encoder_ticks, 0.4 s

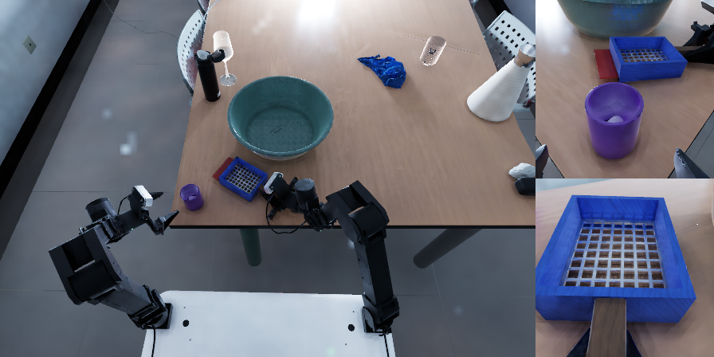R joints 29 125 51 51 -26 -12, 400 9 19, 50 79 -37, 85 -53 1, 20. L joints 33 88 37 -12 70 61, 311 313 101, 64 -70 -31, -73 -68 2, 86. Camera -127 -28 980, 52 3 -85, 2 -100 -2
2380,3473,2629,2630,1757,1906,20,2420,3051,2466,1914,2840,2747,86

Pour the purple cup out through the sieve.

2384,3440,2618,2612,1761,1909,0,2406,3078,2439,2028,2842,2691,87
